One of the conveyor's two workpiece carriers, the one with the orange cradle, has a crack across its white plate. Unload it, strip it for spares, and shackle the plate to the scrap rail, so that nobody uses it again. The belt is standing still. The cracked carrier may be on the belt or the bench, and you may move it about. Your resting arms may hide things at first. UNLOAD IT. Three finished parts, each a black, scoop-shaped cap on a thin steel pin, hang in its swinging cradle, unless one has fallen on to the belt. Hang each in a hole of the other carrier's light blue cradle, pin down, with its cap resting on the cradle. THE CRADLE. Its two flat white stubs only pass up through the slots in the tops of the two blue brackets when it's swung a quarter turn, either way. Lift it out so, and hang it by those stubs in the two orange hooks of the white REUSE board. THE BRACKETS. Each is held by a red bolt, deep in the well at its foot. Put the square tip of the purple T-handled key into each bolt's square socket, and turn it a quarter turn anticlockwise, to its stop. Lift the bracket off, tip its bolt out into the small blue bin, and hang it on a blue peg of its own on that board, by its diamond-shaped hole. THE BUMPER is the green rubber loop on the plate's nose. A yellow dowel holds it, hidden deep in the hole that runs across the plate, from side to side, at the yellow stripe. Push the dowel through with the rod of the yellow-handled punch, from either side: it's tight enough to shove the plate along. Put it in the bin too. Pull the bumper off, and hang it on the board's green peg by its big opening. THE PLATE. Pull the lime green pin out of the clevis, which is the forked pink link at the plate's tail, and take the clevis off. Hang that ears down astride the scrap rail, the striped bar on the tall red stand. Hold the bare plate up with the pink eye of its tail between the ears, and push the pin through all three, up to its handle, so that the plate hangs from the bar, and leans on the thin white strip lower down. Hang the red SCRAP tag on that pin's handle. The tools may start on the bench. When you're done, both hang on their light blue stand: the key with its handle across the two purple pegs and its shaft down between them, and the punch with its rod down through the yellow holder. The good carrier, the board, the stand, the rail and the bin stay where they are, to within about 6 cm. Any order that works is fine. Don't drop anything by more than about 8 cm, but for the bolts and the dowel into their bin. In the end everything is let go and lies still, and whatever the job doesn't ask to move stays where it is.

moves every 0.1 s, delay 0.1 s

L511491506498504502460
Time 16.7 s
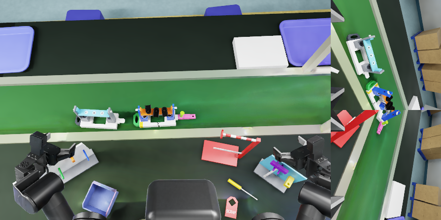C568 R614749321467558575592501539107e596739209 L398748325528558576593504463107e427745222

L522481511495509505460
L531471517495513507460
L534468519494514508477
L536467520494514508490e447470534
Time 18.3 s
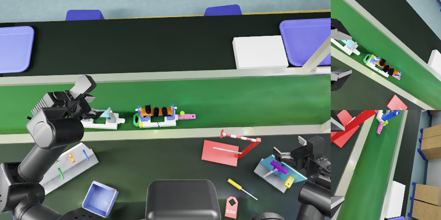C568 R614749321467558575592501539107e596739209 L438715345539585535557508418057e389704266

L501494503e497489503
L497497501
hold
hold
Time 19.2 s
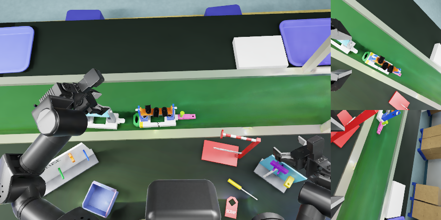C568 R614749321467558575592501539107e596739209 L442721350540587528552504415057e392702272

L540549521490512502500e529508529
L546553519490515503500e533505531
L547554517491515505500e536502531
L545553513492515506500e538499530
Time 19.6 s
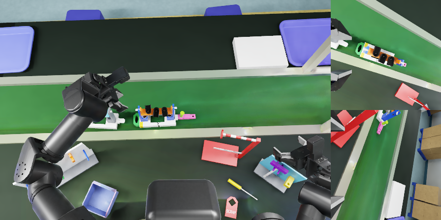C568 R614749321467558575592501539107e596739209 L460745359540592506533492406057e406704284

L541550511494516508500e539496528
L534545511496515509500e538493526
L527537510498513509500e536491523
L517528511500511510500e532490518
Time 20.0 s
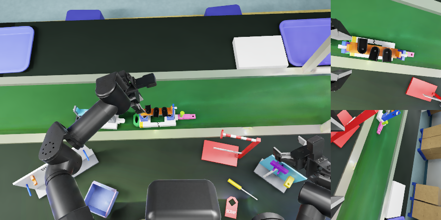C568 R614749321467558575592501539107e596739209 L473762363530595493516488402057e419703294

L511520510500509509500e528490514
L507513508501506507500e521492510
L504507506501504504500e512495506
L502502503e506498502
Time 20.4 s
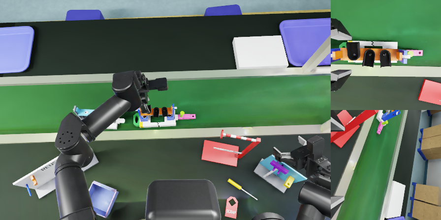C568 R614749321467558575592501539107e596739209 L477771367518598490505489401057e429700299

hold
hold
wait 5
L501509500505497500500
L502517500511494500500
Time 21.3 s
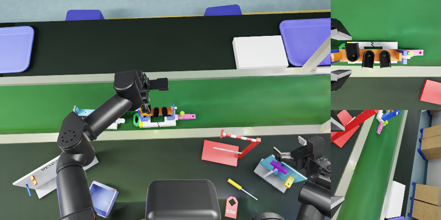C568 R614749321467558575592501539107e596739209 L477771368518598492506491401057e429700300

L501526496507496500500
L500529496
L499520499
L500510499
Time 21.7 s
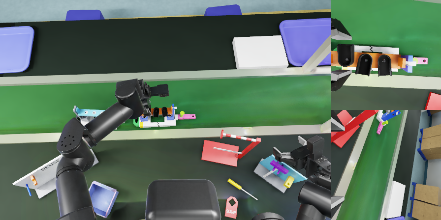C568 R614749321467558575592501539107e596739209 L477780368518598501510500401057e428705297

L500503500
hold
L500501500500500500460
L500501500500500500460
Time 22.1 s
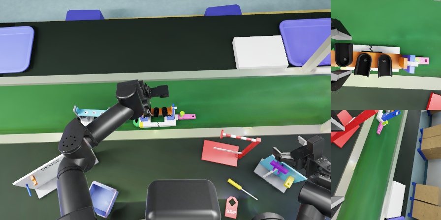C568 R614749321467558575592501539107e596739209 L477781368518598501510499401045e429706297

L500501500500500500460
L500500500500500500460
L500500500500500500460
hold
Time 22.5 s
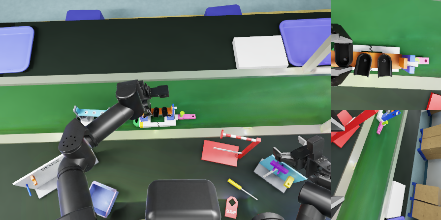C568 R614749321467558575592501539107e596739209 L478781368518598501510499401045e429706297

L500488500
L500476500
L500468502
L499467502
